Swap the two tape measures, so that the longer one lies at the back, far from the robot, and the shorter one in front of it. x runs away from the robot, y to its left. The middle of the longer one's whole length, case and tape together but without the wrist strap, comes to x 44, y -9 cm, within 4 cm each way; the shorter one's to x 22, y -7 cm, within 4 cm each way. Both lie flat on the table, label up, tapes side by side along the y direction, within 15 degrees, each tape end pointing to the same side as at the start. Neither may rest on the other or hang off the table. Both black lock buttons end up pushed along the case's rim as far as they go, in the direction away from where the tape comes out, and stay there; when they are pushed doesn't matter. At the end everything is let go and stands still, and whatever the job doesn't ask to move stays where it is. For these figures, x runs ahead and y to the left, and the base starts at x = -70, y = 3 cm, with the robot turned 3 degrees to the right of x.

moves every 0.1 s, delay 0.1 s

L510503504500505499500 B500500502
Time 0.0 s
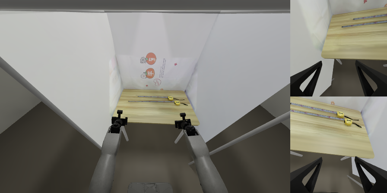C543 R586688361507564577599485504089e581654210 L442682365491559580599514501089e451654213 E500544

L518507506499510499500
L528509511499515499500
L526508514499516500500
L516505511499511500500
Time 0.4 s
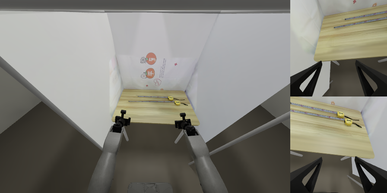C543 R586688361507564577599485504089e581654210 L452685368504560580598512486089e448653215 E500544

L516505511499511500500
L524508512499514499500
L523508511499513499500
L520505513499512499500
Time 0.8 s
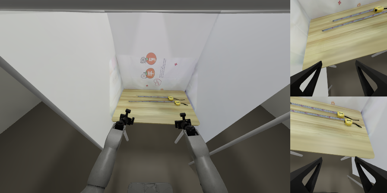C543 R586688361507564577599485504089e581654210 L463688372519561577594511468089e443652222 E500544

L524507514499514499500
L520507512499512500500
L520506513499512500500
L526508513499514499500
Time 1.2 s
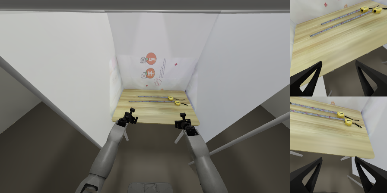C543 R586688361507564577599485504089e581654210 L473690377534560572587509452089e439650231 E500544

L520508512499512499500
L520505514499512499500
L525507514499514500500
L519507513499512500500
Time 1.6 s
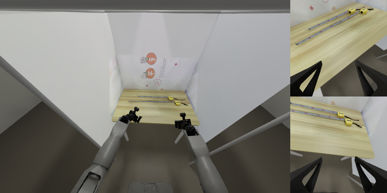C543 R586688361507564577599485504089e581654210 L485693381548560564577506437089e439647240 E500544

L520504514500512499500
L525507515499514499500
L522508513499512500500
L526503515499512499500
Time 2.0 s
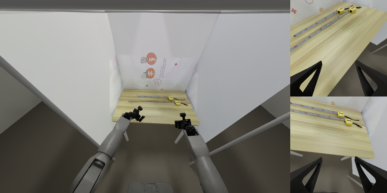C543 R586688361507564577599485504089e581654210 L494697386559561553564505423089e440643252 E500544

L530504515499514498500
L524506513499512499500
L526503515500512499500
L530505514499514498500
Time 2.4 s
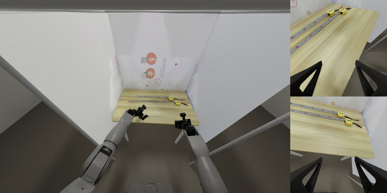C543 R586688361507564577599485504089e581654210 L504699391569559542549503413089e447638266 E500544

L525507512498511499500
L525501514499510499500
L519500510500508499500
L522504511499510499500
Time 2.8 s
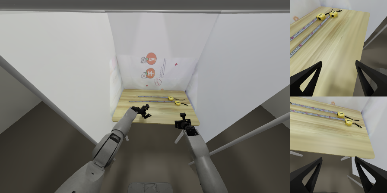C543 R586688361507564577599485504089e581654210 L514702395576558530535502406089e457629279 E500544

L522503510499510499500
L529509511498511500500e558457551
R500502500 L538504514501508501500e551475539
R500506500 L536500511500506498500e534492526
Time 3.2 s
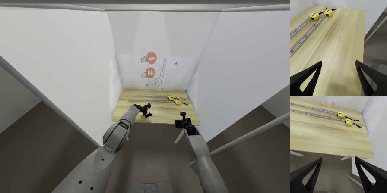C543 R586681362507563577599485504089e581652211 L520699401577559522525503403089e471613294 E500544

R501504500 L529501503498507497500e518506515
R501502500 L523506500497506498500e509515509
R501497501 L522514506498503500500
R500495501 L524515512501498501500
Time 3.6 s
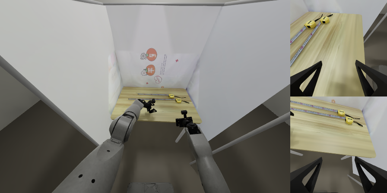C544 R586679360507564576599485503089e581655210 L531691401581557515517502401089e478607299 E500544

R500497500 L518515508498500500500e508525503
L517510506e505527502
L517509508501499500500
R500498500 L510508507502497501500
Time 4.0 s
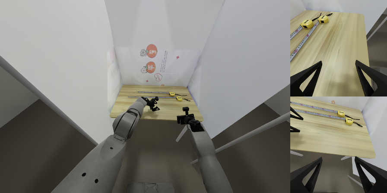C544 R587668361507564577599485504089e583654212 L538685404580557516518501402089e483602300 E500544

R500496499 L504506501
R500494499 L502505497
R500495500 L499504498
L498504498
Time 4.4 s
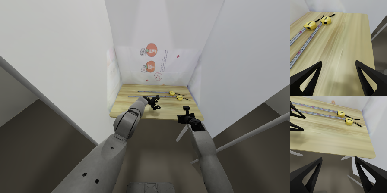C543 R588663362506564577599485505089e586652214 L542680408580557520521504402089e486600301 E500544

L497505497
L495508497e500499502
L495507498e502493505
L499503499
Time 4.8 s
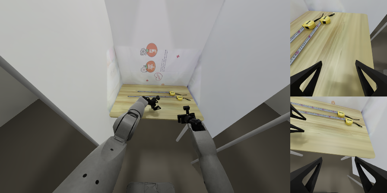C543 R589663362506564577599485505089e586652214 L541683405579558518521502402089e485602300 E500544

L505491505
L504494503
hold
L499503499
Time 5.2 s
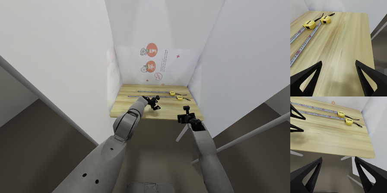C543 R589663362506564577599485505089e586652214 L541681407579558519521504402089e485601300 E500544

L499502499
L500502499
Le501498502
hold
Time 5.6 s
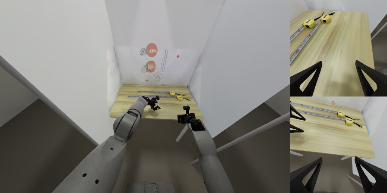C543 R589663362506564577599485505089e586652214 L541682407579558519521503402089e486601300 E500544

L502500499
L502501499
L499502499
hold
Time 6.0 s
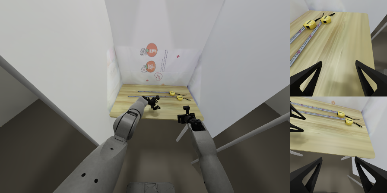C543 R589663362506564577599485505089e586652214 L541681407579558519521503402089e486601300 E500544

hold
L499502500e500497503
L499502500e500496503
hold
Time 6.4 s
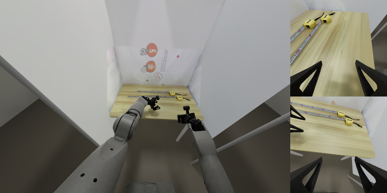C543 R588663362506564577599485505089e586652214 L541683406579558518522501402089e486601300 E500544

L500498502
L498496504
L499499502
hold
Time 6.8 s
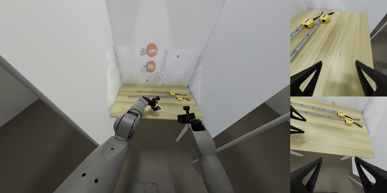C543 R589663362506564577599485505089e586652214 L542682406579558518521502402089e486600301 E500544

hold
hold
hold
hold
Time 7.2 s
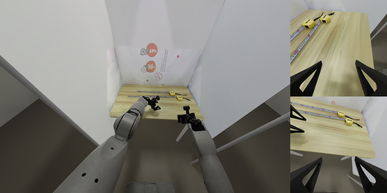C543 R589663362506564577599485505089e586652214 L542682406579558519521502402089e486601300 E500544

hold
R503507496500502495500 L500496500
R506513492500503489500 L500493499
R506517489499503484500 L500488495e485531480
R504520487498503482500 L499494488e485529479
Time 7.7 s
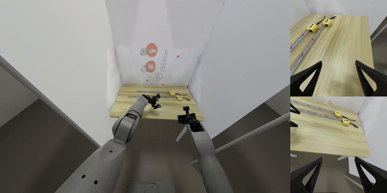C543 R590665361517562577596473501089e587652213 L543676408580557520521505402089e483607296 E500544

R506518487493498486500 L503496479498501500500
R506514488488493491500 L507494476
R512511489484491495500 L513497469
R514509489483493498500e439505514 L516504463
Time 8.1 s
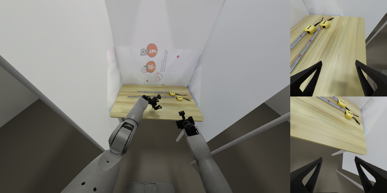C543 R593673356522566571591459510089e587652210 L544674402580557519521504402089e479619288 E500544

R497514488480491504500e440504519 L518509459
R497515487479491506500e459502521 L518509460
R504510488482493505500e477501520 L513507468e489521476
R506508490488490506500e493500513 L513504469e488518478
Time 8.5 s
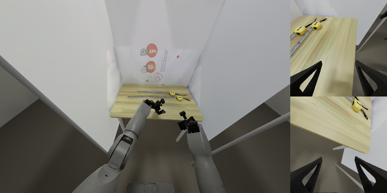C543 R594678352513581558590466528089e575653214 L553677386580557518520503402089e477631274 E500544

R506506492494488507500 L511503468
R505505494497490506500 L510499473500500500500
R505505493498489505500e506501499 L514503468
R506505491499487506500e503501499 L517505464
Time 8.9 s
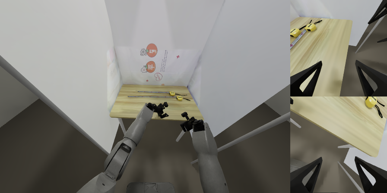C543 R595679350495584553586476545089e576653216 L558676377580557518520503402089e474637266 E500544

R507505492500490505500 L515505466
R501506492499489506500 L515504466e493513478
R501506491499487506500 L515503466e492512478
R508504492499488504500 L513502468
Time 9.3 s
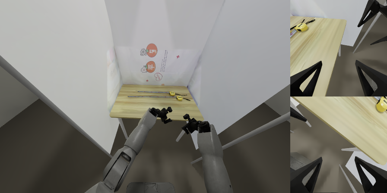C543 R595681347478583551579485559089e580653216 L565678364580557517519503402089e474642257 E500544

R511503492499489503500 L513503468
R506503492498487504500e521498503 L515503466
R505503493498488504500 L516502467
R507502494498488503500 L516503466498501499500e496508480
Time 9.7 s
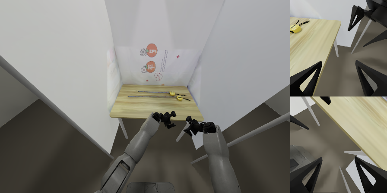C543 R597683344467583545570490571089e587652216 L570678354580557518520503402089e473645250 E500544

R508500494498487503500 L515503466e495508480
R507499495499488502500 L514501468
R507499496498488502500 L510505469
R505499494498488502500 L508507470
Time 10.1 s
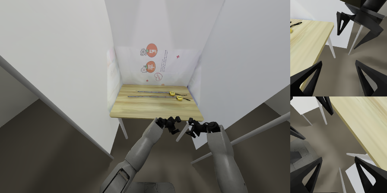C543 R599685340454582534555496583089e596650217 L576679341581556517519502402089e472648242 E500544

R507499496498489501500e529493504 L507506472
R505498498499492501500e528493502 L504505479
R505497497499494500500 L502504484e494503491
R507498497499496499500 L501503486e493503493
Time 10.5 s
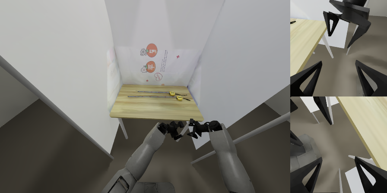C543 R600685339449582527545499589089e603648218 L579681334581556517519502402089e472650236 E500544

R503498498499496500500 L500503487
R502498498499496500500e519494500 L500502490
R502498499500497500500e522493498 L502502490
R506498498500498499500 L502501490
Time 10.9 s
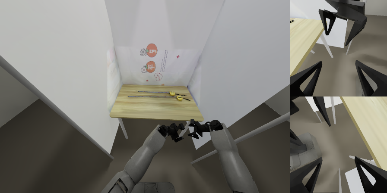C543 R600685338447581523540500592089e607647219 L579682330581556517519502402089e470650234 E500544

R507498498499498500500 L502501490
R502500496499497500500 L501501490
R501500498e512496499 L500501493
Re511496498 L499501496
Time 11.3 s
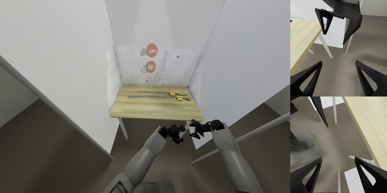C543 R601685337446582521538501593089e612646219 L581683327581556516519502402089e470651232 E500544

R503499500
R503499499
hold
hold
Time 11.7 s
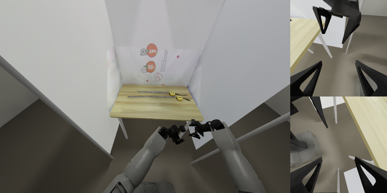C543 R601685337446582521537500593089e614645219 L580683326581556516519501402089e470651231 E500544

hold
hold
hold
hold
hold
hold
L500498501
hold
L500498500
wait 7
L501498500
hold
hold
L500498500 B505500500
L500498500 B510500500
B515499500
R500498501 B518499500
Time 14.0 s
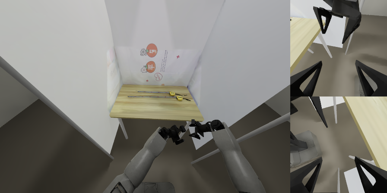C543 R602685337446582521537500593089e614645219 L580683327581556516519501402089e470651232 E500544

R500498501 L500498500 B520499500
R500497501 L500498500 B520499500
R500498500 L500498500 B520499500
B520499500
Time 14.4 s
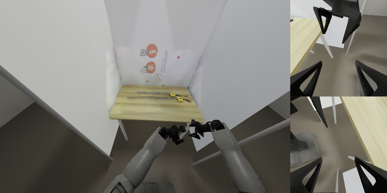C544 R605692335447582522538500592089e616652216 L583690324581556516518501402089e472658230 E500544

B520498500
R500498501 B520498500
R500498500 B520498500
R500498500 B520498500
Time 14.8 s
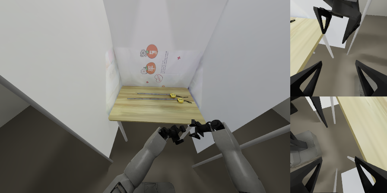C543 R602681338447582521538500593089e614641219 L581679328581556516518501402089e470647233 E500544

B520498500
B520498500
L500498500 B520498500
R500498500 B520498500
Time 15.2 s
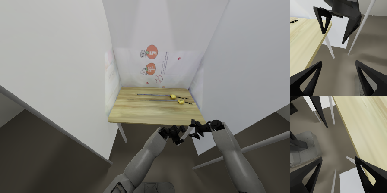C544 R599687337447582521538500593089e611646218 L578685326581556516519501402089e467653232 E500544

R500498500 L500498500 B520498500
B519498500
B519498500
B519498500
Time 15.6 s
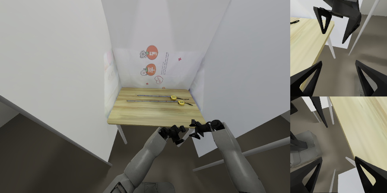C544 R604689338447582522538500592089e616648219 L583687328581556516518501402089e472654234 E500544

R500498500 B520498500
L500498500 B520498500
B520498500
B520498500
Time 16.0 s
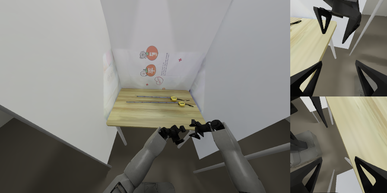C544 R598688338446582521536500593089e612648219 L577686327581556517520501402089e467654231 E500544

B520498500
B520498500
B520498500
B520498500
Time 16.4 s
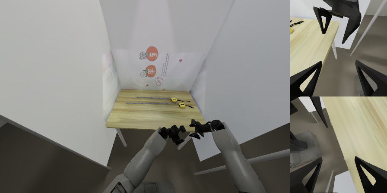C544 R596691339447582522538500592089e608650220 L575689329581556516518501402089e464656235 E500544

B520498500
B520499500
B520499500
B520498500
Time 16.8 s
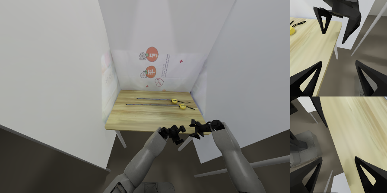C544 R599690335447582522539500592089e609649216 L577688324581556515517501402089e466655231 E500544

B520498500
B520498500
B519498500
B519498500
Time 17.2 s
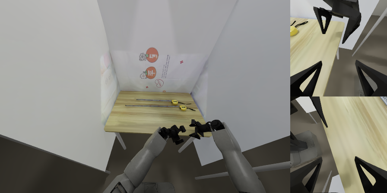C544 R598688335447582522539500592089e608647216 L576686324581556515518501402089e465654231 E500544

B519498500
B520498500
B520498500
B520498500
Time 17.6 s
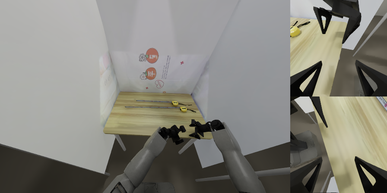C544 R597683337446582521537500593089e610643218 L576682326581556517520501402089e466649231 E500544

B520498500
B520498500
B520498500
B520498500
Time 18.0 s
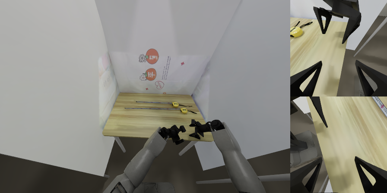C544 R596685338447582522538500592089e607644219 L574683328581556516518501402089e463651234 E500544

B520498500
B520498500
B520498500
B520498500
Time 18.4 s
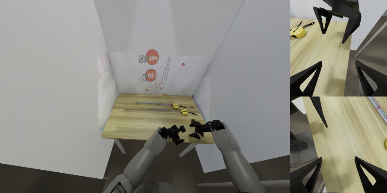C544 R600686336447582521538500593089e611646217 L578685326581556516518501402089e468652231 E500544

B520498500
B520498500
B519499500
B519499500
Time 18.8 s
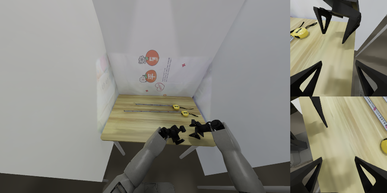C544 R599685336447582522538500592089e610644217 L577683325581556516518501402089e466650231 E500544

B519498500
B520498500
B520498500
B520498500
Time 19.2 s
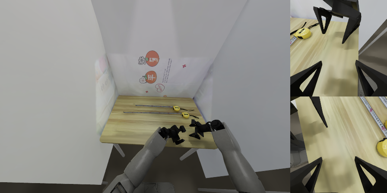C543 R596689336447582522539500592089e607648217 L575687325581556515518501402089e463655232 E500544

B520498500
B520498500
L500498501 B520498500
B520498500
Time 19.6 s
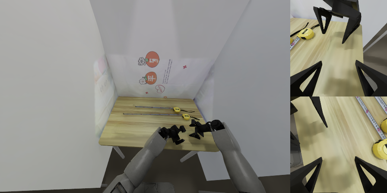C544 R600690336447582522538500593089e611650217 L578688326581556516518501402089e467656231 E500544

B520498500
B520498500
B520498500
L500498500 B520498500
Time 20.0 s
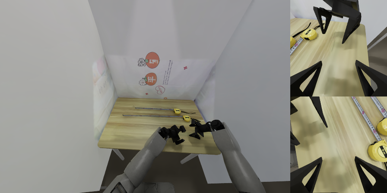C544 R601690335447582522539500592089e611649216 L580688325581556515517501401089e468656232 E500544

B520498500
B520498500
B519498500
B519498500
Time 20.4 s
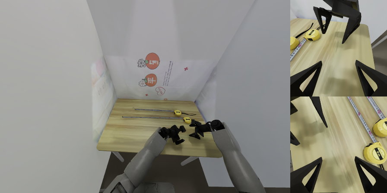C543 R599687339447582522538500593089e611646220 L578685328581556516518501402089e467653234 E500544

B519498500
B520498500
B520498500
B520499500
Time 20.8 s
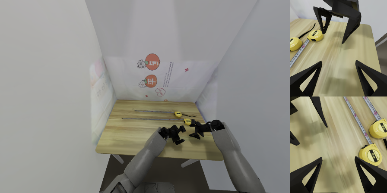C544 R604686339446582521537500593089e616645220 L582684328581556516519501402089e472651233 E500544

B520499500
B520498500
B520498500
B520498500
